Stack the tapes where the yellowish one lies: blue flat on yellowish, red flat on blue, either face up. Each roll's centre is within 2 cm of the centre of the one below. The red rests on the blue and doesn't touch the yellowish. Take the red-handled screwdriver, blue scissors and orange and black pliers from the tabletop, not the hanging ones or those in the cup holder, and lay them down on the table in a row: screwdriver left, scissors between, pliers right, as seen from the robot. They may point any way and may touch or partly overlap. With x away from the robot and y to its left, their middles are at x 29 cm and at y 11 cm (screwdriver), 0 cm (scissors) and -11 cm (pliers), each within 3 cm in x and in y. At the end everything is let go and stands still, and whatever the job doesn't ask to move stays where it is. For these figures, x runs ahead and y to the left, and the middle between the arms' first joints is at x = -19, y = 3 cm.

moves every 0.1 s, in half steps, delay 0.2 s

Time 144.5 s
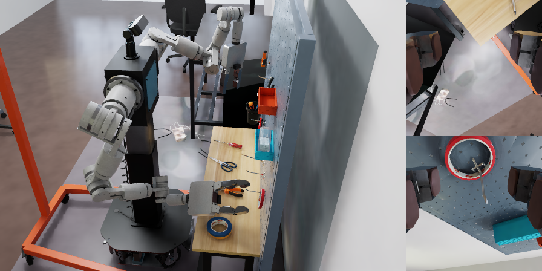C534 R542795562585467459510433574101e383793572 L539770764492600500425494434102e515728793

hold
hold
hold
hold
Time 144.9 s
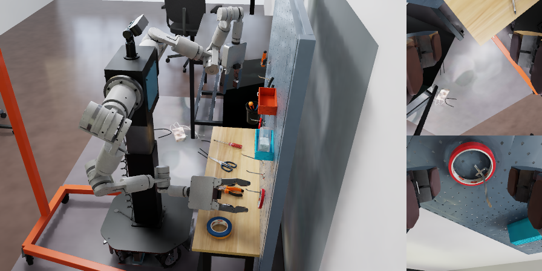C534 R542796563584469456510428569101e385793577 L539770764492600500425494434102e515728793

R528494480500500502500e511504491
R580478450503500508500e533510474
R586466447503500506500e537510471
R543470474e520506485
R507490495
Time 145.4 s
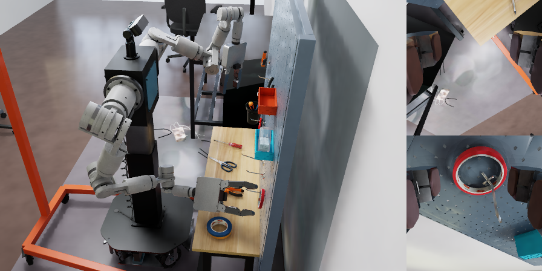C534 R554793556585474455513427567101e387793575 L539770764492600500425494434102e515728793

hold
hold
hold
hold
